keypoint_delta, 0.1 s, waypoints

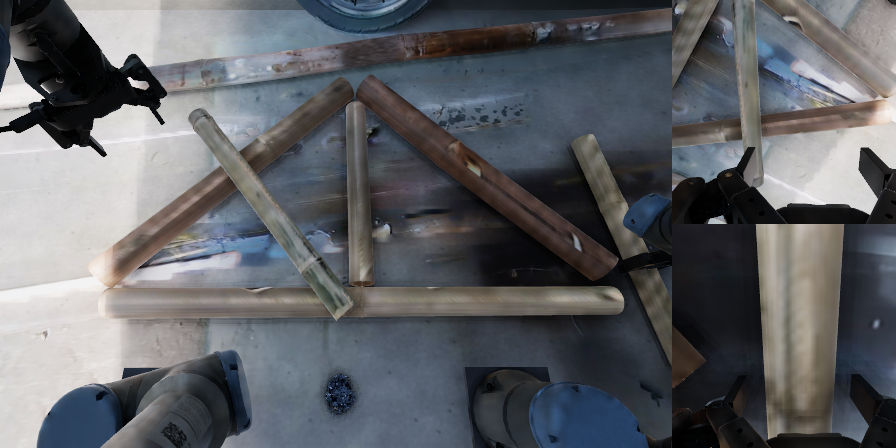R 741 831 229, 0 100 0, 99 0 12, 87. L -303 435 322, 0 100 1, -79 1 -61, 87. Camera 848, 0 92 38, 100 0 0

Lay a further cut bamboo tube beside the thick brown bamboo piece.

R500500500542500504459500495 L500500498496500500503499505
